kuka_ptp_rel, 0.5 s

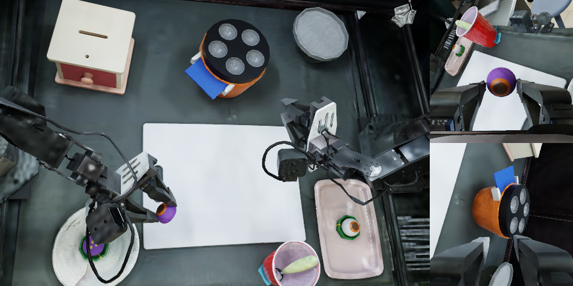R joints 24 -4 34 -63 71 27, 43 -111 176, 74 40 -55, 50 23 84, 29. L joints -23 -20 61 10 -9 40, -140 134 136, -36 -76 -54, -43 65 -63, 39. Camera -249 213 854, 30 -24 -92, -7 -97 23

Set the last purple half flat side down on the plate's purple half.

R: PTP_REL {A1 -34.29, A2 -0.29, A3 -8.63, A4 32.22, A5 0.28, A6 -14.92}
R: GRIP(27.9)
L: PTP_REL {A1 -8.42, A2 -0.35, A3 -7.02, A4 -9.65, A5 29.62, A6 36.06}
L: GRIP(27.6)
